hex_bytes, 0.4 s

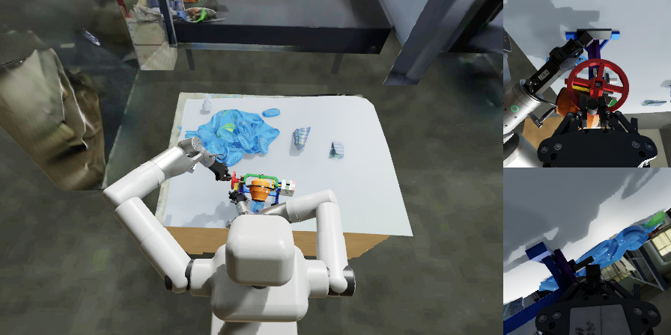R -71 1194 570, -25 57 79, -88 -47 6, 0. L -103 1055 581, 50 86 -7, 14 0 99, 13. Camera 1243, 1 86 51, 100 -1 0

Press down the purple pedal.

7ED8147FC7EF7F2808FFF80A8E680E800800800F88
